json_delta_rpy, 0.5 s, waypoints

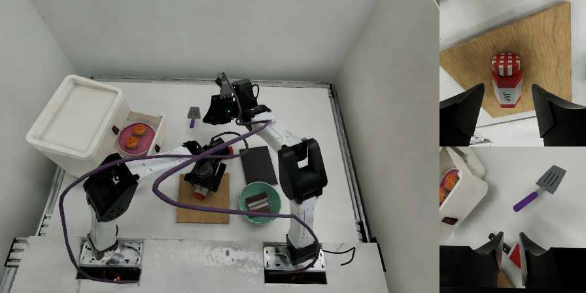R 460 -3 156, 41 75 -53, 57 -66 -49, 21. L 234 9 55, 18 -7 -98, -33 -94 1, 69. Camera -89 -42 963, 47 0 -88, 3 -100 2

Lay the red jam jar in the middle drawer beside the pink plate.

{"right": {"position": {"x": -0.5, "y": 0.7, "z": 0.9}, "rotation": {"roll": -0.2, "pitch": -0.7, "yaw": 0.4}}, "left": {"position": {"x": 1.4, "y": 0.5, "z": -9.5}, "rotation": {"roll": 1.0, "pitch": 1.1, "yaw": 0.1}, "grip": 0.77}}
